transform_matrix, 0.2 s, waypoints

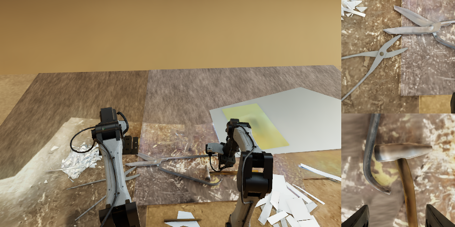R 314 -196 133, 4 24 -97, 99 -16 0, 51. L 273 238 312, 45 -2 -89, -2 -100 1, 98. Camera -300 72 1016, 74 -4 -67, -5 -100 0
right matrix: 0.160 0.986 0.037 0.314 0.957 -0.164 0.240 -0.196 0.242 -0.003 -0.970 0.133; gripper: 0.051
left matrix: 0.892 -0.017 0.452 0.273 -0.011 -1.000 -0.016 0.238 0.453 0.009 -0.892 0.312; gripper: 0.098

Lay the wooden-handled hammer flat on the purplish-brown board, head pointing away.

right matrix: -0.017 1.000 -0.011 0.318 0.975 0.019 0.220 -0.191 0.220 -0.008 -0.975 0.115; gripper: 0.049
